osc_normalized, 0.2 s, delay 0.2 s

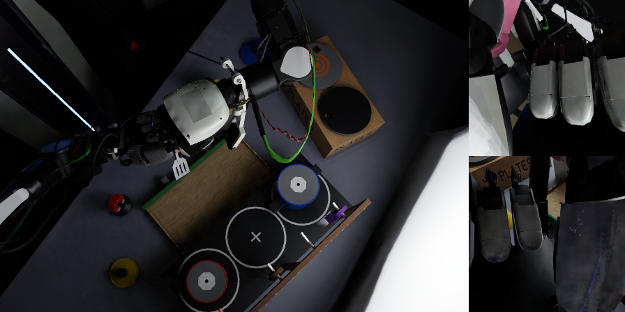R 330 38 157, 98 -8 20, -16 -87 46, 33, tips 45 100 69, 47 42 74, 22 74 7, 36 73 -8, 46 74 -26. L 313 47 175, -78 -14 -60, -19 -87 45, 14, tips 47 -88 63, 46 -47 67, 24 -71 8, 36 -69 -6, 50 -67 -21. Camera 542 -80 833, -16 23 -96, 82 58 0

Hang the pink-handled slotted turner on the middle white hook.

[0.003, -0.004, -0.004, 0.000, 0.011, 0.002, 1.00, 0.000, 0.000, 0.000, 0.000, 0.000, 0.000, 0.000, 0.000, 0.000, 0.000, 0.000, 0.000, 0.000, 0.000, 0.000, 0.000, 0.000, 0.000, 0.000, 0.000, 0.000, 1.00, 0.000, 0.000, 0.000, 0.000, 0.000, 0.000, 0.000, 0.000, 0.000, 0.000, 0.000, 0.000, 0.000, 0.000, 0.000]
